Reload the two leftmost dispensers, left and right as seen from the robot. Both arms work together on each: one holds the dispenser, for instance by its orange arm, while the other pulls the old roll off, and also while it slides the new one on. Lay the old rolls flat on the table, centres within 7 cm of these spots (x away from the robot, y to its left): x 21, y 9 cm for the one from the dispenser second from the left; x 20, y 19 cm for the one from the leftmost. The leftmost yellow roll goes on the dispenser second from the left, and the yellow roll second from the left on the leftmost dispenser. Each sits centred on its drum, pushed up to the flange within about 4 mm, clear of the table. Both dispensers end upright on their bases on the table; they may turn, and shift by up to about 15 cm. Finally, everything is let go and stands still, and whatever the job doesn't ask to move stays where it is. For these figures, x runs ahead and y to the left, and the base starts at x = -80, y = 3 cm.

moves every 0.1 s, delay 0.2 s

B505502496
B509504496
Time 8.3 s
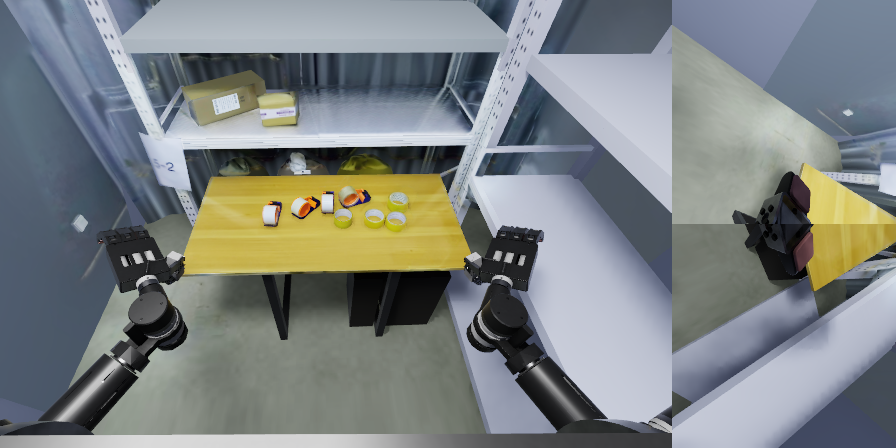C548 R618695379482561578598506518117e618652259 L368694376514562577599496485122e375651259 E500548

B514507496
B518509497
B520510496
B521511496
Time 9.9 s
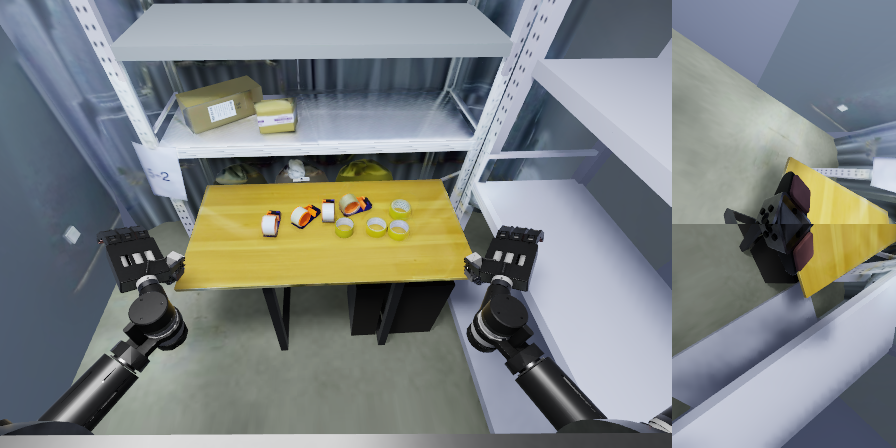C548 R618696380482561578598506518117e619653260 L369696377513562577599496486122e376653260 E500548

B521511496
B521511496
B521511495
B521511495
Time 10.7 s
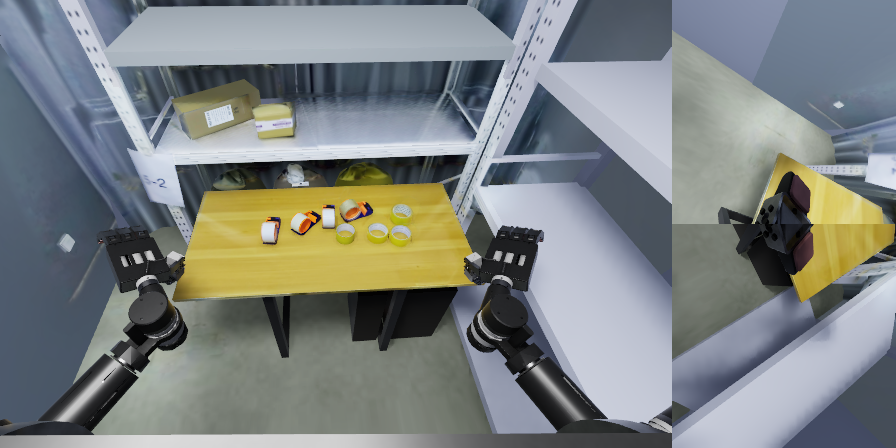C548 R619697380482561578598506518117e620654260 L370697377514562577599496485122e377653260 E500548

B521511495
B521511495
B521511495
B521511495
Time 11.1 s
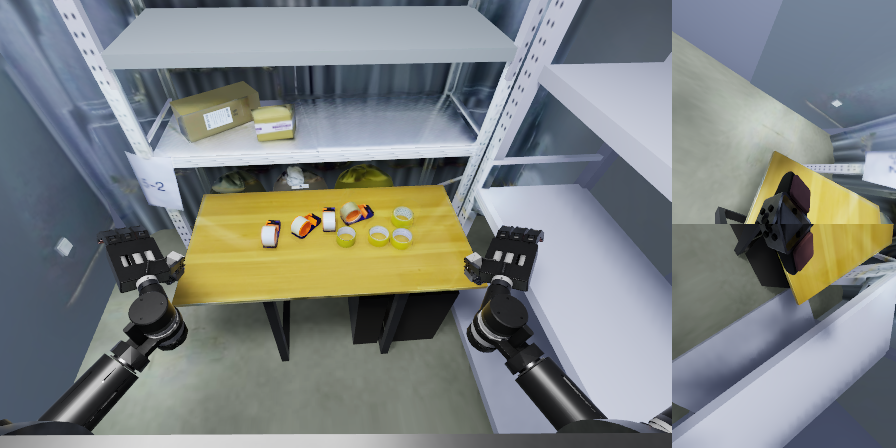C549 R617698377482561577598506518117e618655257 L367698374513562577599496486122e375655257 E500548

B521511496
B521511496
B522511496
B522511496
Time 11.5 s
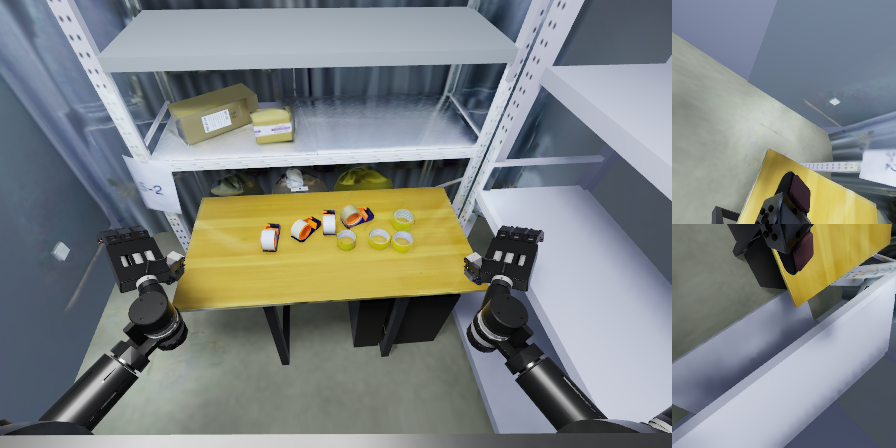C548 R619695382482561578598506518117e620652261 L369695379514562577599496486122e377652261 E500548

B521511496
B521511495
B521511495
B521511495
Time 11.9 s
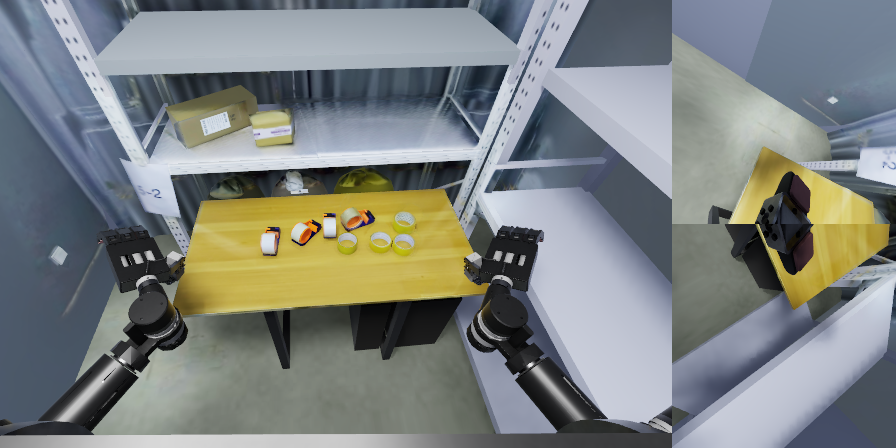C549 R620697378482561578598506518117e620654258 L370697376514562577599496485122e377654259 E500548

B521511496
B521511496
B521511496
B521511496
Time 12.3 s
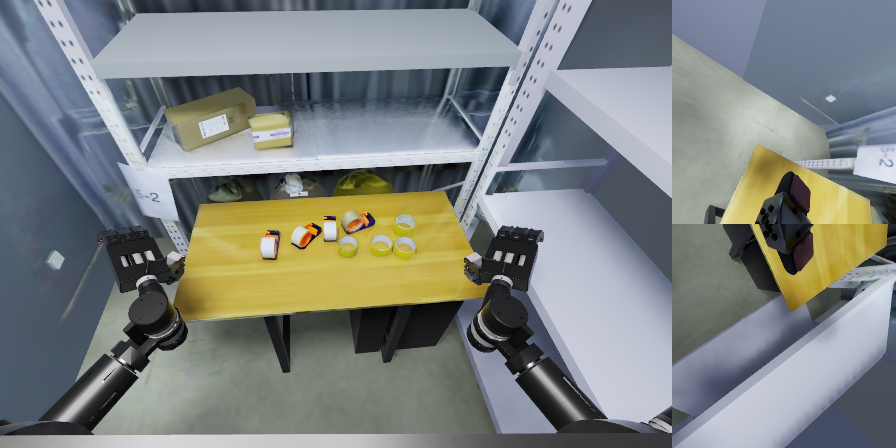C548 R612695381482561578598506518117e613652261 L363695378514562577599496485122e370652261 E500548

B521511495
B521511495
B521511496
B521511496
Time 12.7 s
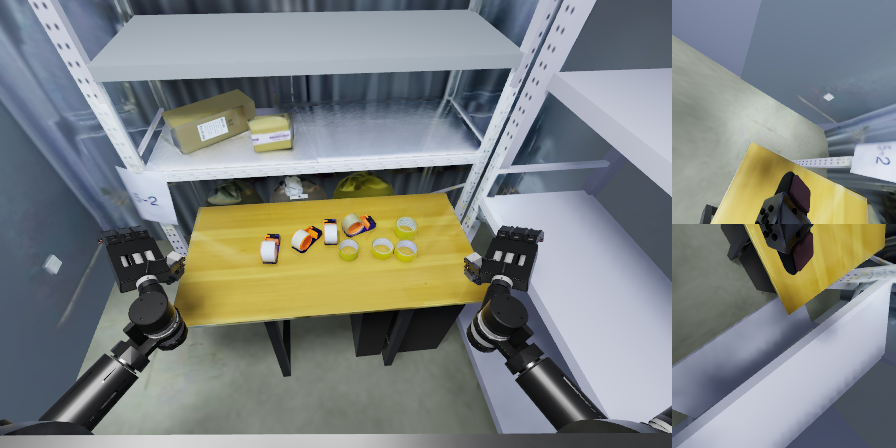C548 R618696382482561578598506518117e619653262 L369696380514562577599496485122e376652263 E500548

B521511496
B521511496
B521511495
B521511495
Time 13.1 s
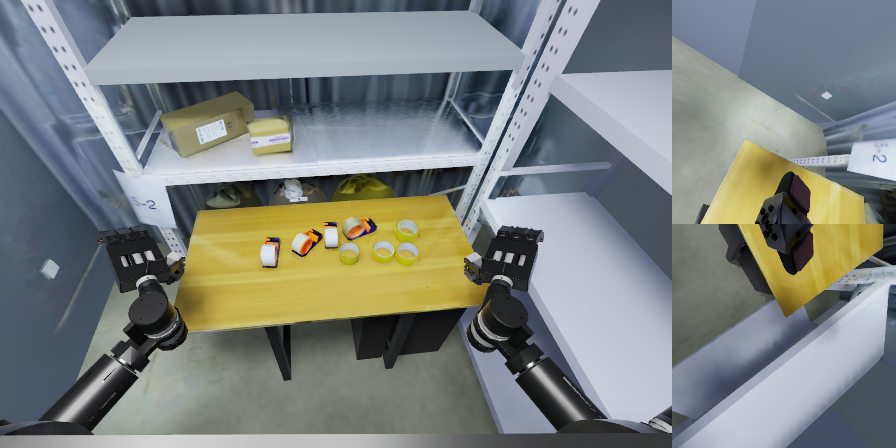C548 R621695382482561578598506518117e621652262 L371695380514562577599496485122e378651263 E500548

B521511495
B521511495
B521511496
B521511496
